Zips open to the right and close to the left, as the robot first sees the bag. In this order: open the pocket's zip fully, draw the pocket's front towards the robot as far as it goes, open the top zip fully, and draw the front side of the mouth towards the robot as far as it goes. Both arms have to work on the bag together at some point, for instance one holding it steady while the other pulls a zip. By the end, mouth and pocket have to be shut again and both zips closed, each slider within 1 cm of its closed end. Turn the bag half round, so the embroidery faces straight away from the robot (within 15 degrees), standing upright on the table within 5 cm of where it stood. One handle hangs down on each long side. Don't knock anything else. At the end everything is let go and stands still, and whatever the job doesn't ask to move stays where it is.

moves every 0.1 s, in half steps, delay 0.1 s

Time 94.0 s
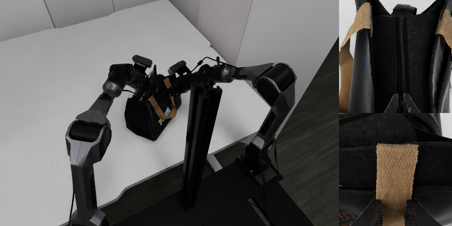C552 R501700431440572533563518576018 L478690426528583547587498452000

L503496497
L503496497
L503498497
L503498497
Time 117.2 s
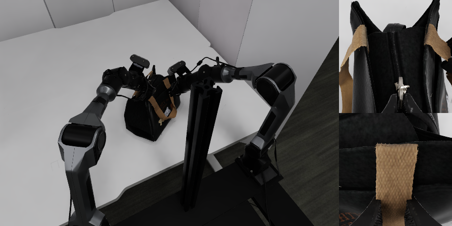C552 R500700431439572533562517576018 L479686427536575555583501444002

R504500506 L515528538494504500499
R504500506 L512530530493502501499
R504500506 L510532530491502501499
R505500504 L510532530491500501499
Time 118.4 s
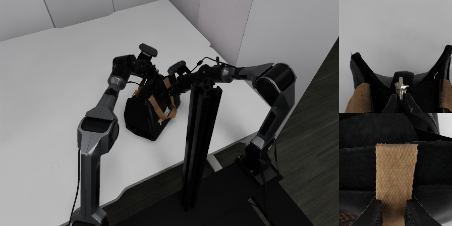C552 R500699432439572534563518575018 L486685441538575554581502441002

L496540505491498501499
L496540505491498501499
L496542505491498501499
L496540505491498501499
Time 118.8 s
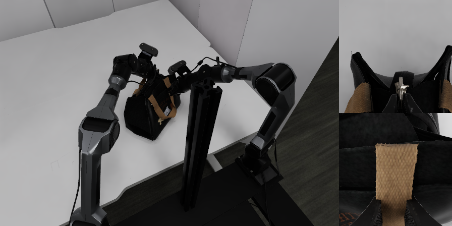C552 R500699432440572534564518575018 L486685442538575554581502441002

L495538502491498501499
L496536500493500501499
L494532500492500503499
L494524498
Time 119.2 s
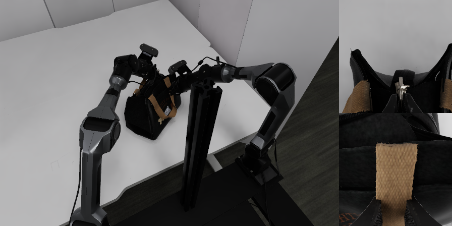C552 R501699432440572535564518574018 L486687442538575554581500442002

L494520498
R500500496 L494516498
L494514498
L494512498
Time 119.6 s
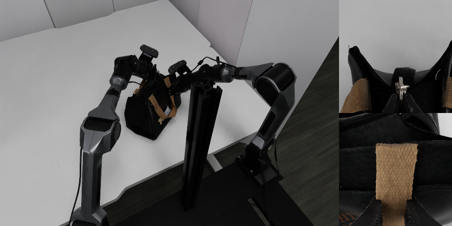C552 R501699432440572534564518575018 L486688442538576553581500441002

L496510499
L496508499
L497500501
L497492503
R513500490 L494490504
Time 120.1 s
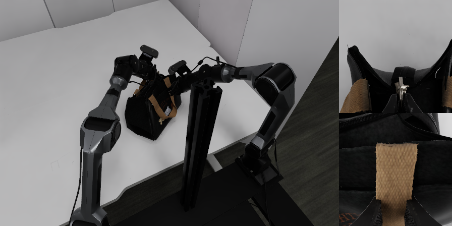C552 R501700432440572534564518575018 L486688442538577552581500441002

R526500483 L491490507
R537500478 L488490508
R537502478 L482490512
R534504479 L477492514504494500499
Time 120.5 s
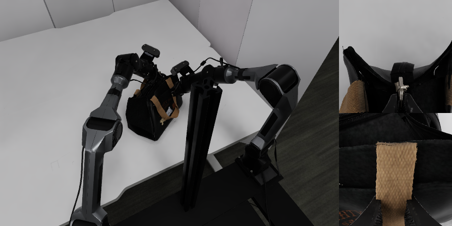C552 R504699431439572535564517575018 L487688442538578550580499439002

R524506484 L475492514505494498499
R521506485 L474492516505494498499
R521506485 L472492517504494500499
R524506484 L472492517504492500499
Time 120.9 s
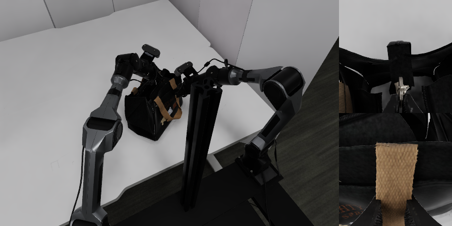C552 R507699429439571535564518575018 L488688442539578549579499439002

R526506484 L470492516505492498499
R526506484 L469492518503492497499
R520508487 L469492518504492500499
R515508489 L472490517504492500499
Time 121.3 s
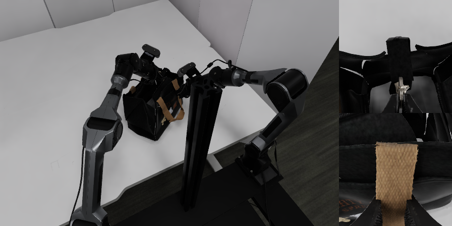C552 R509698428439571535564518575018 L488688442539578549579499438002

R513510490 L472492517503492497499
R513510490 L470492516503492497499
R510510491 L472490517505492498499
R510510491 L473492515505490498499
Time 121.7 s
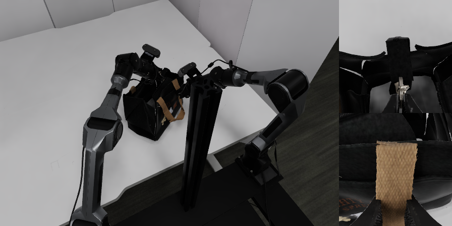C552 R509698428439571535564518575018 L488688442540578549578499438002

R510510491 L473492515503490499499
R510510491 L473492515503490499499
R510510491 L474490516503490497499
R510510491 L474492516503490497499
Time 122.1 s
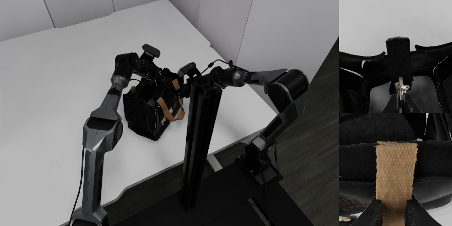C552 R509698428439571535564518575018 L488688442540578549578499438002

R510510491 L473492515503490499499
R516510487 L473492515503490499499
R521510485 L475492514503490499499
R521512485 L474494516503490499499
R518512488 L473494515503490499499
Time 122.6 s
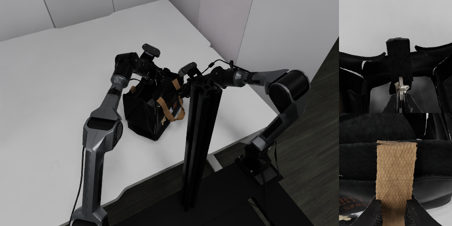C552 R510697427439571535564518575018 L488688442540578549578499438002

R515512489 L473496513503490499499
R514514491 L473494515503490499499
R514514491 L473496515503490499499
R514514491 L473496513503490499499
R515514489 L473494515503490499499
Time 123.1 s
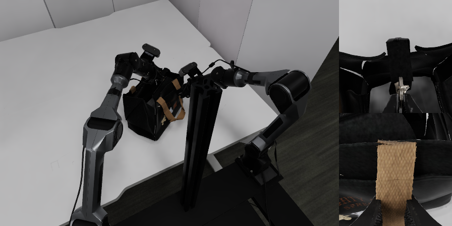C552 R510697427438570535564518575018 L488688442540578549578499438002

R515514489 L473496515503490499499
R501514498 L479492509503490499499
R487514506 L483490504503490499499
R477516510498498495490 L487490501503490499499
R466510515 L490486498503492499499
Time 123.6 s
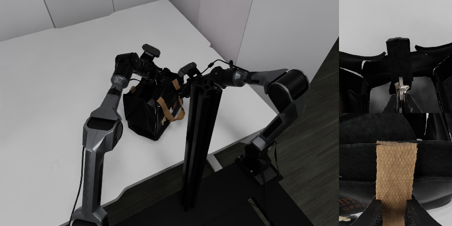C552 R509698428439571535564518575018 L488688442540578549579499438002

R464504516 L491486496503494499499
R464502514 L493486497502494501499
R470502512 L493490497
R480500507 L491492496
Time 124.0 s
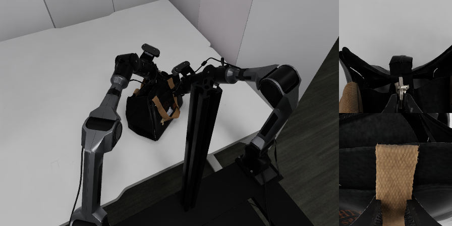C552 R504699431440572534564517575018 L488687442539577551580499440002

R483500504 L490492498
R483498506 L492492499
R480498507 L493492497
R479498509 L498492495
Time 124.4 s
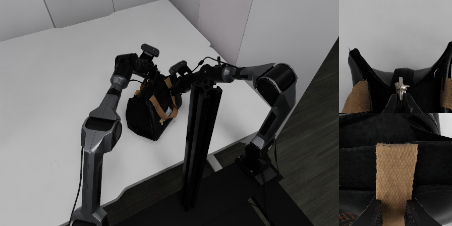C552 R501700432440573534563517575018 L487687442538577551581499441002

R478498511 L502492494
R483498510 L507496494
R486498507 L512498492
R491498507 L514498491
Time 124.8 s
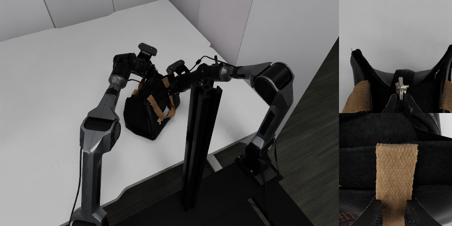C552 R499700432440573533563518576018 L485686442536577553583499444002

R491498505 L516500491
R491498505 L514500491
R491498507 L514502493
R491498507 L514502493
R491498505 L514502493
R491498505 L512502492
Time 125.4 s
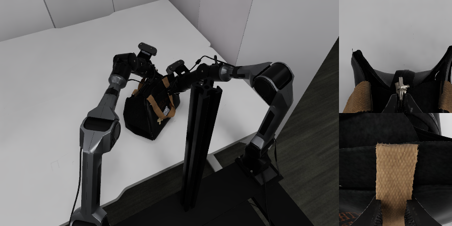C552 R499700432440573533563518576018 L485686442536576553583500444002

R491498505 L511502494
R496498505 L501504487
R499498504 L489506478
R502498501 L480508464
R504498500 L475508454
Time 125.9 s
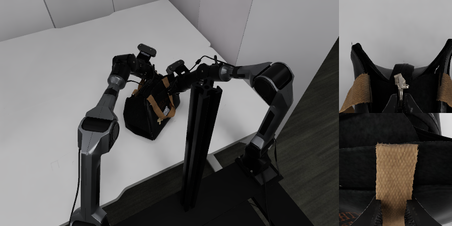C552 R499700432440573533563518576018 L483686440536577552583500444002

R504500500 L473502448
R505500504 L470494445
R505500509501506503490 L467488444
R506500511501508503490 L465490441
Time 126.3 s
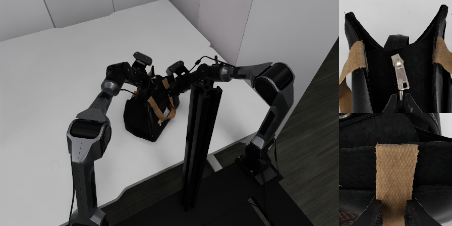C552 R499700431439573531561517578018 L479689431536578551582500442002

R506500513501508503490 L464492440
R507498516501508503490 L463492442
R507500516501510503490 L463492447
R508500518501510503490 L465492452
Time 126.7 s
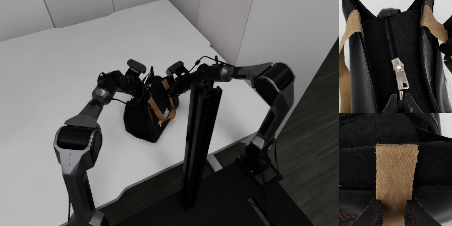C552 R499700430439573530559517579018 L475688420537577552581500442002

R507498520501512503490 L470492467
R507498520503512503490 L472494472
R507500520501512503490 L475494477
R507498520501512503490 L474496479
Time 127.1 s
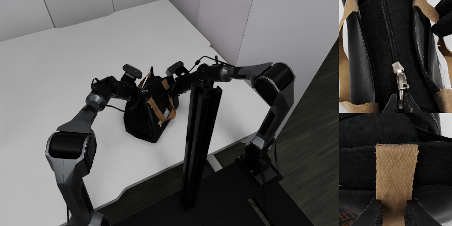C552 R499700430439574530559517579018 L472688414537577552581500441002

R508500518501512503490 L478496485
R507498520501512503490 L478498489
R507498520501512503490 L478500489
R507498520501512503490 L477502487
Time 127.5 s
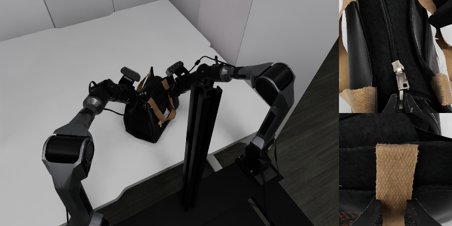C552 R499700429439574530559517579018 L471689411538577552581500441002

R507498520501512503490 L477502487
R507498520501512503490 L478500491
R507498520502512505490 L480496496
R506498522502512505490 L483494500
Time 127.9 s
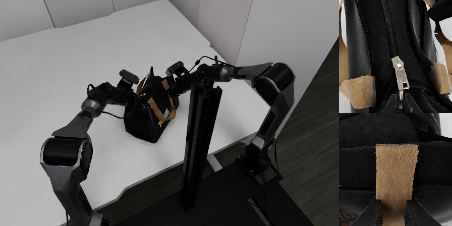C552 R499700429439574530559517579018 L470689409538576552581500441002

R506500522503510503490 L482494501
R507500520501512503490 L482496501
R507500520501512503490 L482496501
R507500520501512503490 L482496501
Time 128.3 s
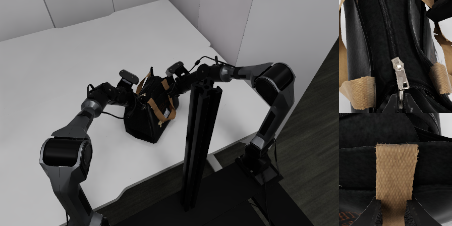C552 R499700429439574529559517579018 L470689409538576552581500441002

R506500517501510503490 L484496502
R506500517501510503490 L486496503
R507500516501508503490 L490496504
R507500516501508503490 L492498503
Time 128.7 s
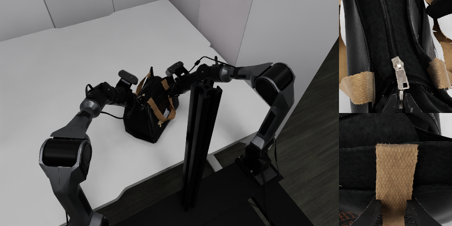C552 R499700429439573530559518579018 L469689409538577551580500440002

R507500514502508501490 L495498502
R507500514502506501490 L497498503
R507500514500506500490
R506500511
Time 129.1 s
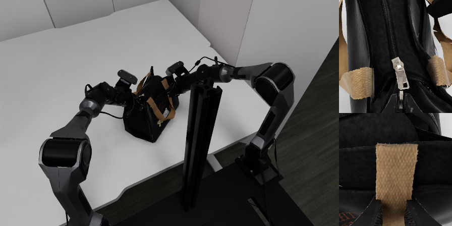C552 R499700430439573531561518578018 L469689409538577552581500441002

R507500509
R505500509
R504500506
R504500506
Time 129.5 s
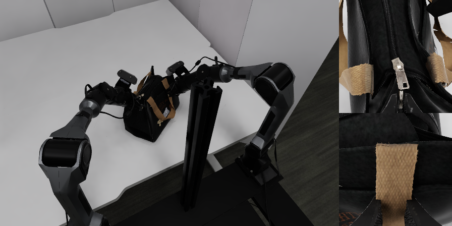C552 R499700430439573532561518577018 L469689409538577552581500441002

R504500506
R504500506 L497502497
R504500506 L494506493
R504500506 L494508489
R504500506 L493510486
R504500506 L494508489
R504500506 L496502490
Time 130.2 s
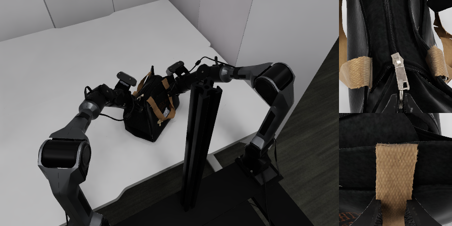C552 R499700431439573532561518577018 L468691408538576552581500442002

R504500506 L495500491
R504500506 L495500491
R504500506 L496502490
R504500506 L495502491
R504500506 L495500491
R504500506 L495500491
R504500506 L495502491
R504500506500502500517 L495500491500502500514
R504500506500502500517 L495500491500502500513
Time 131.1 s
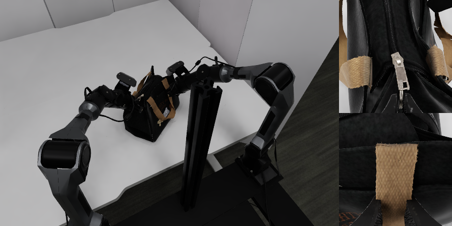C552 R499700431439573532562518577019 L468691408538576553581499442004

R502498505502502501512 L497502492499504502508
R493484501506496500500 L501506496
R489478500508494501500 L503506497500506504500
R489478500507494503500 L503504499
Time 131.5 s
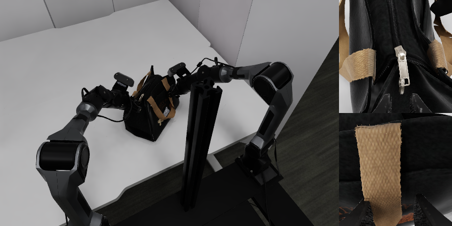C552 R501703431441575531564520574033 L467690407538576553582498443014

R512456487507496503500 L490486487
R535436473507496503500 L478468474
R552436456507498499500 L468462472506510502500
R562454443506498491500 L462464476510518502500
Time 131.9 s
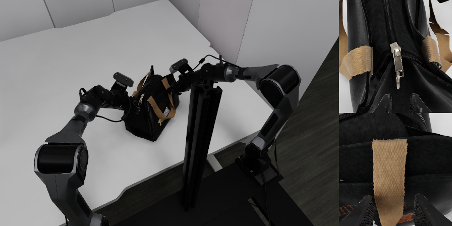C552 R503695430439572535563517576033 L466687404539576552581499441014

R552476452502500490500 L470476484510518502500
R550482449504500489500 L472480489513522501500
R553480444504500489500 L469480492514526501500
R546486449504500491500 L475484492513524501500
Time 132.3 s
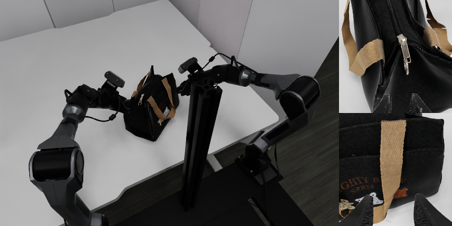C552 R512688423442572538564511576033 L459683402544573552574504433014

R548488450504500491500 L471484497513524501520
R547492448504500491500 L471486503513524499520
R545492447503502493500 L471488508514524501510
R533498466500502494500 L480494507509516499500
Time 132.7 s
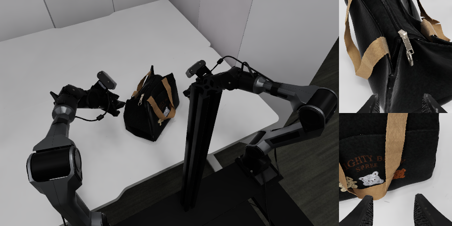C552 R519684415444572542564505577033 L454681401550570551564510424033

R529502471500502494500 L491496507504508500500
R526504472500500494500 L498498506
R526504472499500493500 L500500506
R523504475499500493500 L500500506
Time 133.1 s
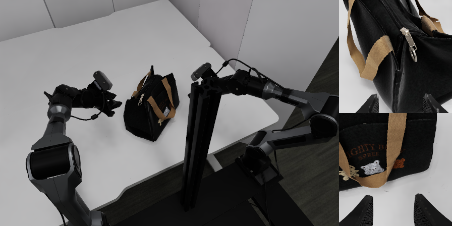C552 R523682411445571544564503577033 L452680401552569551560513421034

R520506478499500493500 L500500506
R519506480500502494500 L498500506
R520506482
R520506482
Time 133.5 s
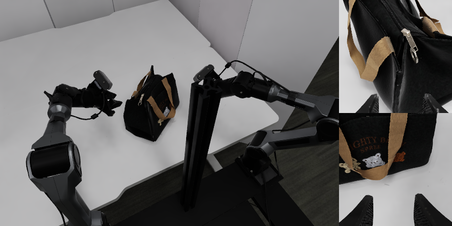C552 R525681408446572544564501577033 L452680402553568551560513421034

R519506484
R515508489
R511510494
R509510495
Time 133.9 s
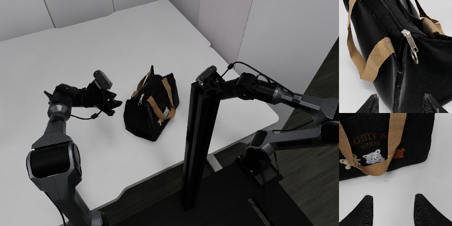C552 R526680406447572545565501576033 L452680402553568551560513421034

R508510497
R506510496
R506510496
R506508496
R505504498
hold
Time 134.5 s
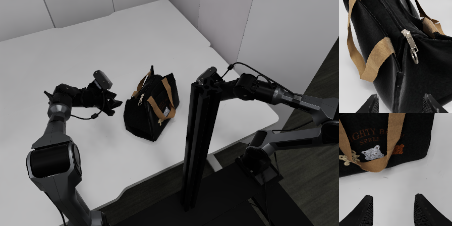C552 R527682405448573544565500576033 L452680402553568551560513421034

hold
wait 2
L516520515
L533542530
L529540529
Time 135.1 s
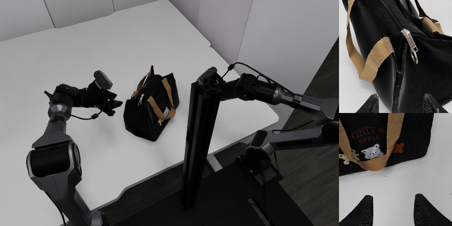C552 R527682405448573544565500576033 L453682403553568550560512421034

L530540532502496501500
L530540532
L529542529
L526540526
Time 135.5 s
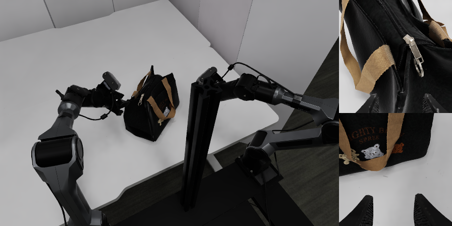C552 R527682405448573544565500576033 L458688408553568551560512421034

L523536522
L523532522
L517520516
L509508510
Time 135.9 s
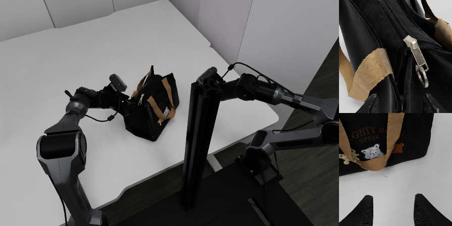C552 R527682405448573544565500576033 L462694411553568550560511421034

L504500506503498503466
L502498505503498503466
L502498505502498501481
L502498505502498501484
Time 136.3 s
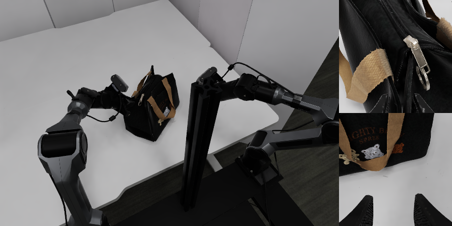C552 R527682405448573544565500576033 L463695412553568550561511421017

L502498505503498503484
L501498503501498503484
L484472476502492501490
L468444451502486501490
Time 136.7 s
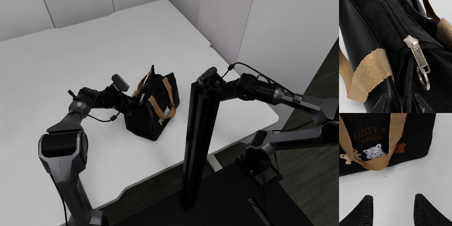C552 R527682405448573544565500576033 L463694412552568551561511422017

L489468468500482500490
L519500501501480498490
L540530524501478498490
L546524514501470498490
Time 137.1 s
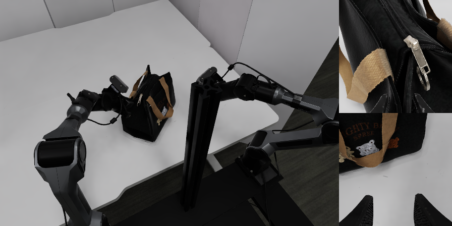C552 R527682405448573544565500576033 L463692409546569555567514427017

L541510499500458496490
L527506491499462497490
L517500490500472500490
L508502490500480500490
